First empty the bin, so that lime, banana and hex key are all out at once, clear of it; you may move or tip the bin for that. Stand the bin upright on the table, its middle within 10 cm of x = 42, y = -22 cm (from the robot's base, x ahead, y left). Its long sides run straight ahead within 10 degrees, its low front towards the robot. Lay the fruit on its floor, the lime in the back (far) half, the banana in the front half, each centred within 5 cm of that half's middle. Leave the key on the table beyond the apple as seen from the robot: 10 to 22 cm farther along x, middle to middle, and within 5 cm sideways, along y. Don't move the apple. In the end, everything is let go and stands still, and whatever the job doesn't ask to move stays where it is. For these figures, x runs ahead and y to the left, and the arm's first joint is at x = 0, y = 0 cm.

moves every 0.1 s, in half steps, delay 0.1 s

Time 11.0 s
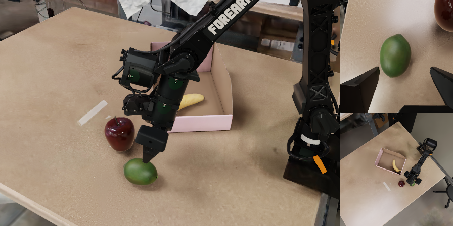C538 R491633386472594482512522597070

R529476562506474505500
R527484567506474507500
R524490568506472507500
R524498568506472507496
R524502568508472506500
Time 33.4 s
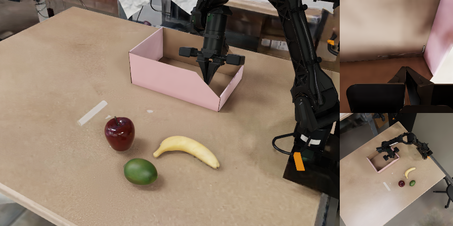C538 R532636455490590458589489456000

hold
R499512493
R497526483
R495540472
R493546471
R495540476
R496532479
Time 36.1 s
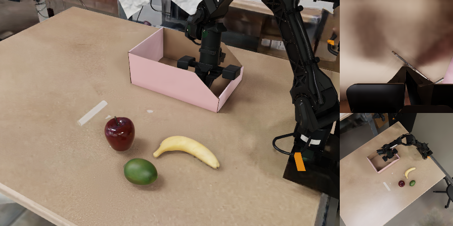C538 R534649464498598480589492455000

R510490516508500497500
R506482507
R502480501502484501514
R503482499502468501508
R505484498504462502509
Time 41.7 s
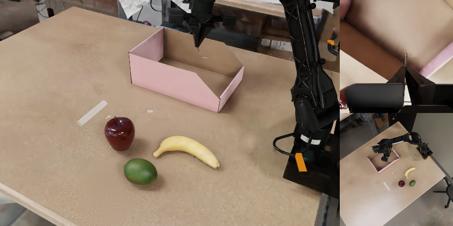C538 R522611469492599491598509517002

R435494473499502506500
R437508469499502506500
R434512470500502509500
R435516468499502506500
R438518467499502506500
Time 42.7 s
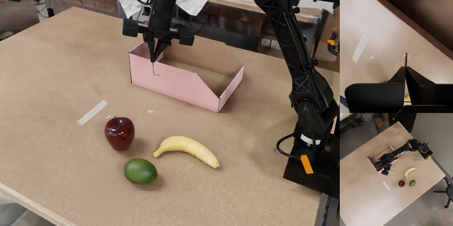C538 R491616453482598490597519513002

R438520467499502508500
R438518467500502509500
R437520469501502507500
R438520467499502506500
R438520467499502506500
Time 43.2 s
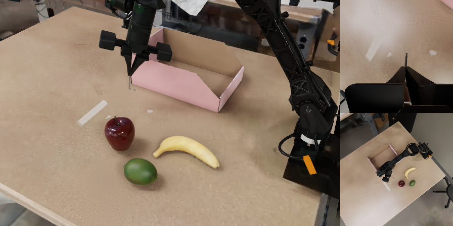C538 R476622444476597490596525512002

R438518467499502508500
R438520467499502508500
R439522470499502506500
R441526471499502506500
R442528469499502506500
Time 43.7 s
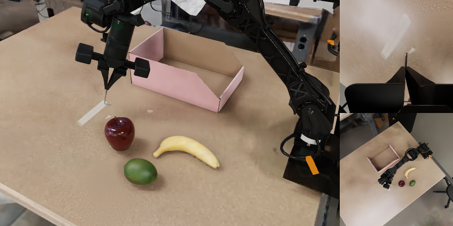C538 R461628436471595490595530510002

R443532470499502506500
R444536473499502508500
R452540474499502506500
R470526484
R481526489500502504500
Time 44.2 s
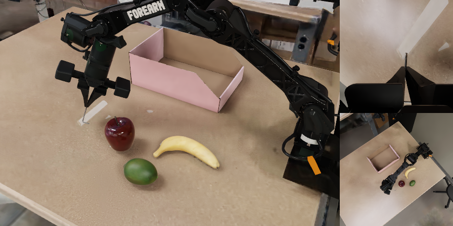C538 R448638429467594490594534508002

R483530494
R485534493
R485524493498500504500
R492510499
R498510499
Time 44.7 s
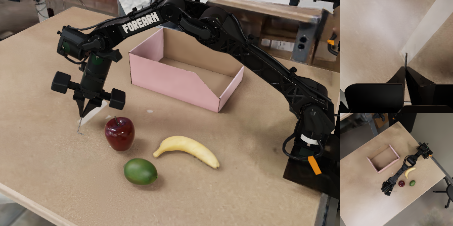C538 R445645427464593490593537507002

R498512499
R498514499
R498512499
R498510499
R500510500
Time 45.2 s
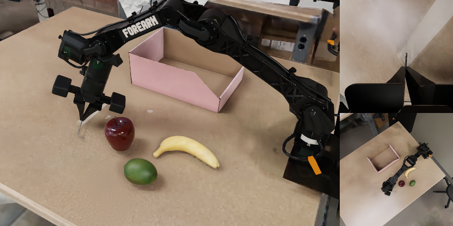C538 R445648427464593490593537507002

R500508500
R500506500
R498504499
R499504502500502500514
R497500501499500502514
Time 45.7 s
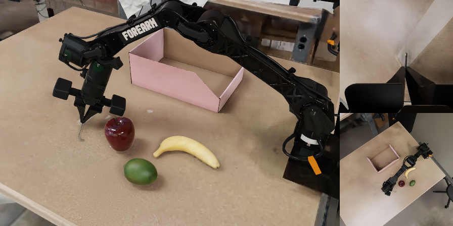C538 R445649427464593490593537507003

R500502500500500500511
hold
hold
hold
R506484501502498501500
R513470501502496501500
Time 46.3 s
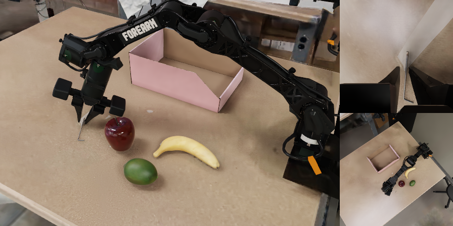C538 R445649427464593490593537506014

R525444503506484501510
R535426505511474500510
R546418496513466501516
R552418491513464501512
R550430481513468501514
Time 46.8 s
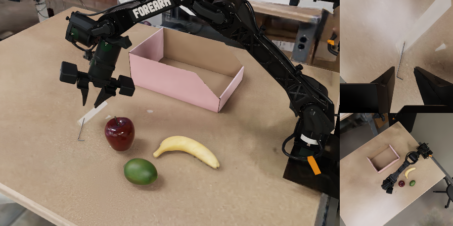C538 R452634428465593490589537526030

R547444478511472500509
R547458469509474500512
R549466465509476500508
R548476456511476500511
R546484453511476500508
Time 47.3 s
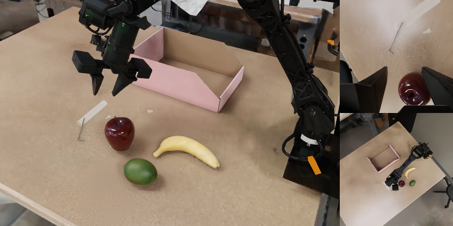C538 R464621421466594489580534550049

R545494450509474500511
R544498447509474500508
R542504446511476500511
R540508446510476502508
R540512446508476501511
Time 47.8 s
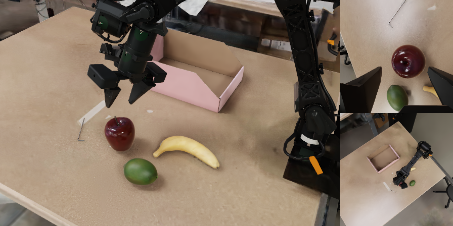C538 R475620409468594490566530569065

R538512445509476500507
R538512445511474500500
R538514445511474500500
R538518445508476501500
R536518446508476501500
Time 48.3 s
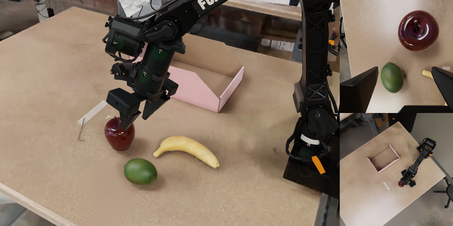C538 R484623395470595490549524584073

R522512466506486501500
R517510472506488501500
R517512472506486501500
R519516467504484500500
R511508481504490502500
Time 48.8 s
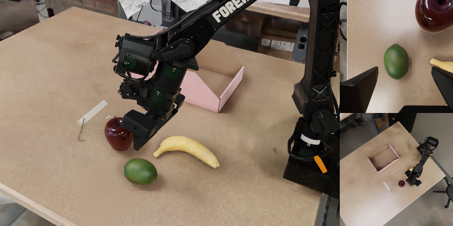C538 R490627385471595491535520592073

R506512487502494501500
R502514490502496501500
R502516490502496501500
R502514490503496499500
R500510491
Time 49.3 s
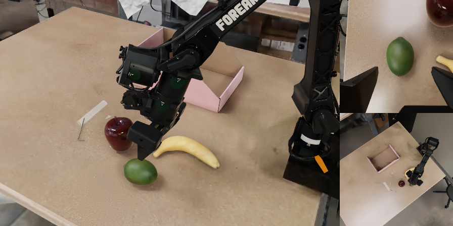C538 R491630382471595491531518593073

R501508494
R501508494502496501500
R502510496
R501508494
R500504496
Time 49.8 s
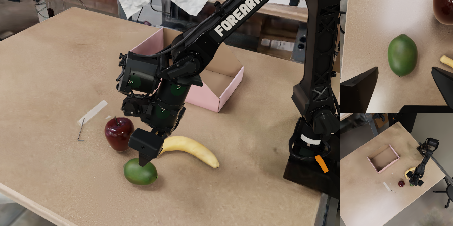C538 R491632381471595491529517594073

hold
hold
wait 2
R494510499
R487522499
R484536497500502500500
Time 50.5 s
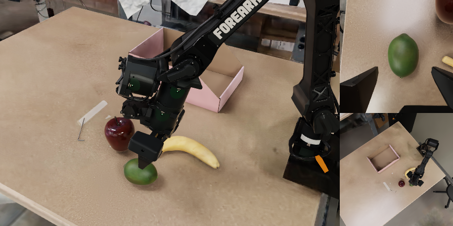C538 R490634380471595491529517594073

R482546496
R480548495500504500500
R482546496
R486532496
R492524499
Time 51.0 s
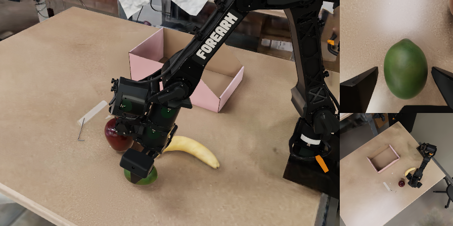C538 R486646379471595492531517594073

R494510499500500500471
R498504499500502500471
R498500499499500502481
R500500500500500500488
R500500500500500500488
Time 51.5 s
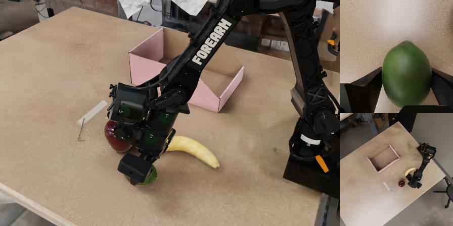C538 R485647379471595492531517593057

R501500498500500500488
R500480500
R502460501500504500490
R500426504500510500490
R503404508500516500490
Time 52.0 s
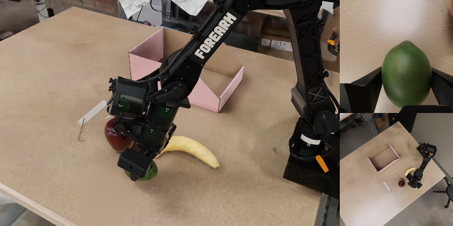C538 R486640380471595493534517593057

R504394526499518502490
R508396536499518502490
R510420546500516500490
R511444544500514500490
R505474528500508500490
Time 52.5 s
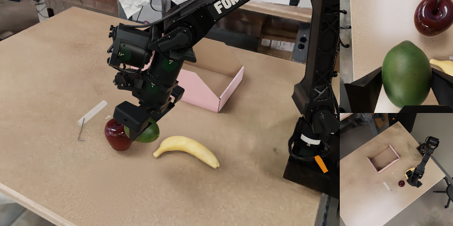C538 R487619387470595497546517587057

R502490510
hold
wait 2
R501488507
R503478517
R508476541502506501490
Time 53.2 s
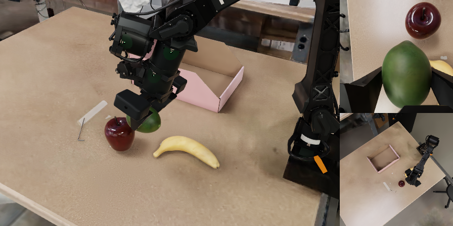C538 R488615391470595498548517586057

R512480560500510500490
R514486570500514500490
R514490570500512500490
R515494568500512500490
R515494568500512500490
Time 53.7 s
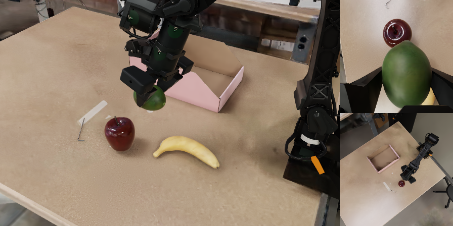C538 R491612405470595501556517581057

R515496568500512500490
R514496570500512500490
R514498570500512500490
R515498568500512500490
R514498570500512500490
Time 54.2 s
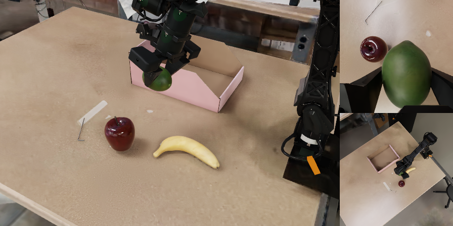C538 R495611423470595504564517575057

R514498570500512500490
R514498570500512500490
R514498570500512500490
R514498570500512500490
R514498570500512500490
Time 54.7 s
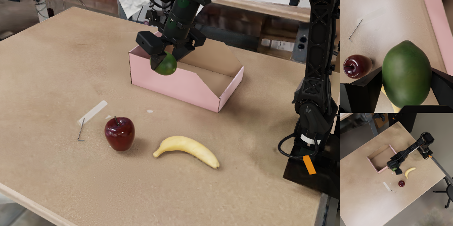C538 R499610440471595507572517567057

R514496570500512500490
R515496568500512500490
R515498568500512500490
R514498570500512500490
R514500570500512500490
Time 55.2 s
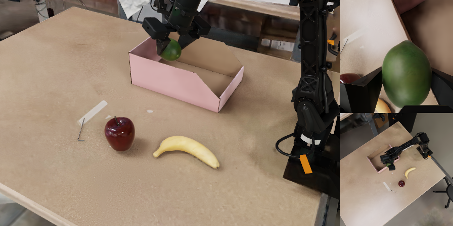C538 R502610458471595510578518559057

R513502569500512500490
R513510569500512500490
R511516569500512500490
R508526565500512500490
R505532562500512500490
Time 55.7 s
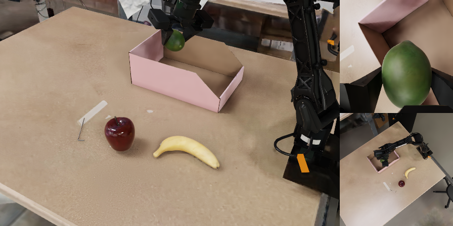C538 R506612475473595513584518551057

R502540558502512501490
R500548553500512500490
R496558542500512500490
R494560537500512500490
R491564529500512500490
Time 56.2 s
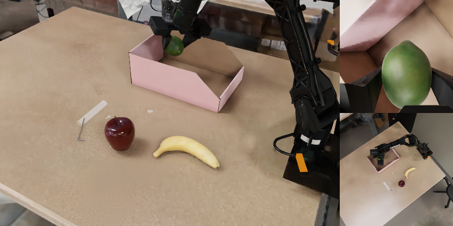C538 R505626488474595515589518541057

R492562523500512500490
R496542514500508500490
R496534509500506500490
R493534506500506500490
R495536506500508500490
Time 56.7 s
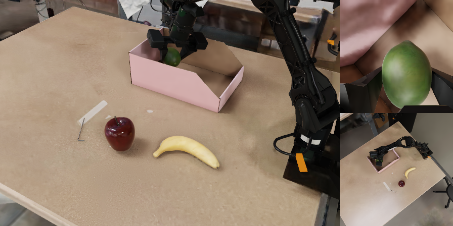C538 R504638492475595517592518535057

R496530505500506500490
R498516504
R499514502
R499516502
R497516501
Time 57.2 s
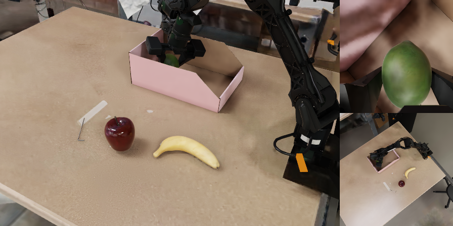C538 R503643492476595518593518533057

R497512503500502500490
R498510504
R499510502
R499510502
R499508502
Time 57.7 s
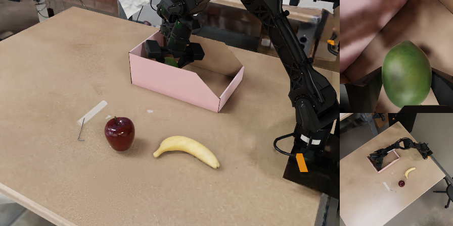C538 R503645492476595518593518532057

R500506500500502500514
R500502500500502500514
R500502500500502500511
hold
hold
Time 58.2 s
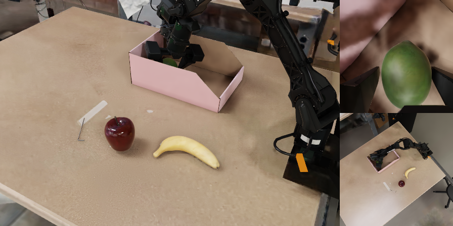C538 R503646492476595518593518531069

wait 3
R505484498501498498500
R510472493
R516444485499492497500
R522422479500486496500
R528406467501480494500
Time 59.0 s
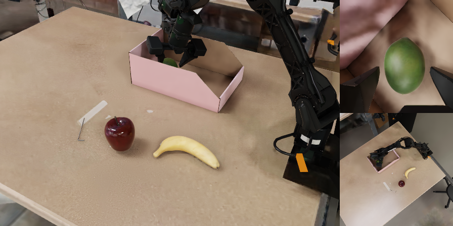C538 R506636490478596517592515535069

R528404453501478494500
R527422446499482493500
R522438446499484493500
R518454445500486496500
R516460441500488496500
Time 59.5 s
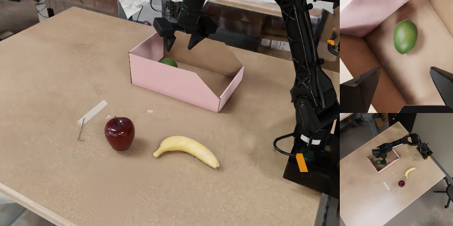C538 R511619479480597513587512548069

R513470438500488496500
R513476433498486495500
R512486431500486496500
R510490430500486496500
R508498429500486496496
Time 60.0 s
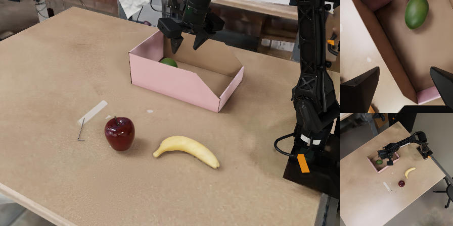C538 R514612463482598510581509558069

R505500430500488496500
R505504430500488496500
R505504430500488496500
R505502430500486496500
R505502430500486496500
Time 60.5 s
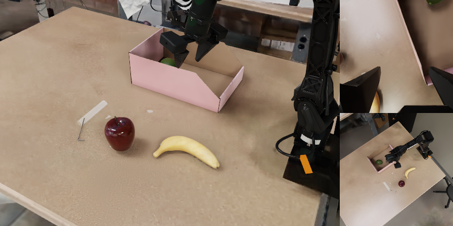C538 R516613445485599508574506567067

R505504430500488496500
R508504429500488496500
R506506428500486496500
R506506428498486495500
R505510432498488495500
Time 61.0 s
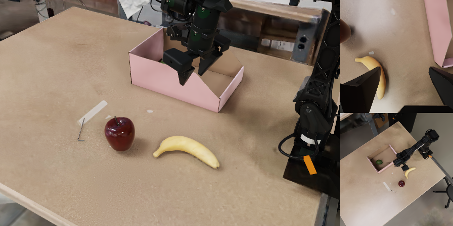C538 R517614428488599506566503575067

R506514433500488496500
R504520434500488496500
R504526434500486496500
R502536442500486496500
R502546448500488496500
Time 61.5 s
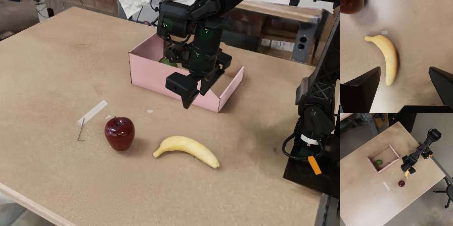C538 R518619411492600504557501582067

R500530471499494497500
R499530482499494497500
R497536488501492498500
R498542484501490498500
R500524491
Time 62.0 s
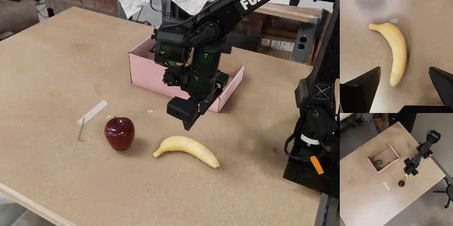C538 R518629404494600504550500587067

R499518497
R499520502500498500500
R498522499
R498518499499498497500
R498514499
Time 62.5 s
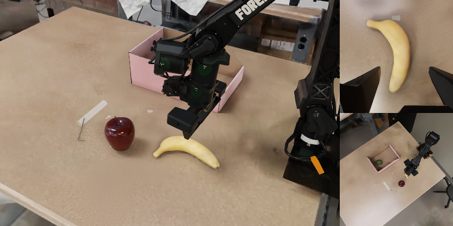C538 R518634404495600504549499587067

R498510499
R498510499500498500500
R500512500
R500510500
R498508499500498500500
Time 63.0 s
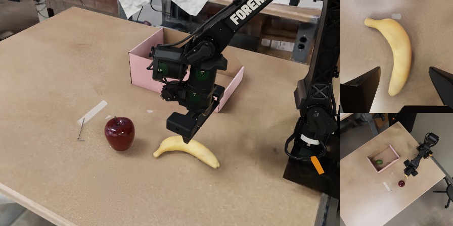C538 R518636404496600504548499588067

hold
hold
hold
hold
R497514501
R493530501500498500500
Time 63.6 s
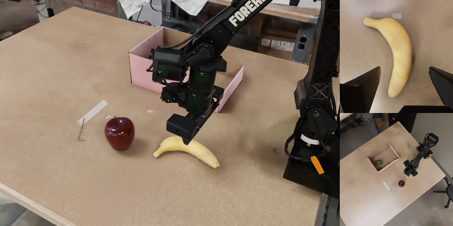C538 R517637404496600504547499588067

R490546502
R493554501500496500500
R496546500
R497534501
R499516502500500500460
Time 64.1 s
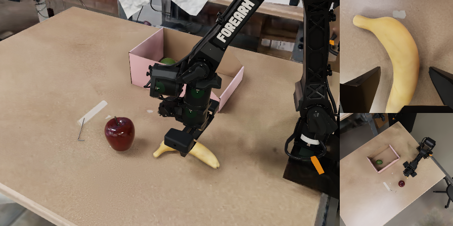C538 R516648404496600504545499589067

R500504500500500500460
R500500500500500500467
R500500500500500500486
R498500499499500502487
R500500500500500500488
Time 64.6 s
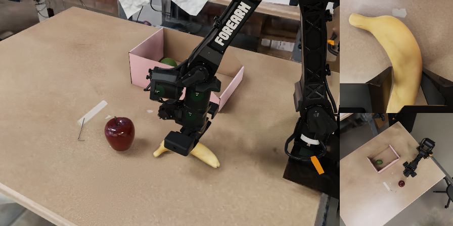C538 R516650404496600503545499589034

R499500502502500501488
R499484502
R501470498500498500490
R499448502500490500490
R499432502500484500490
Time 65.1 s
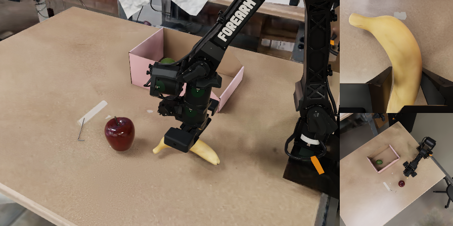C538 R516645404496600503544499590034

R501416503500478500490
R502406505500476500490
R506408511500476500490
R505412518500478500490
R505434522500482500490
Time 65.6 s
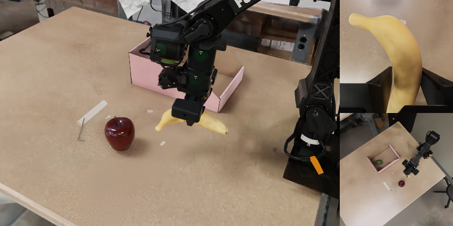C538 R516624406495600502526499597034

R506452527502486501490
R505478518500492500490
R502492505
hold
hold
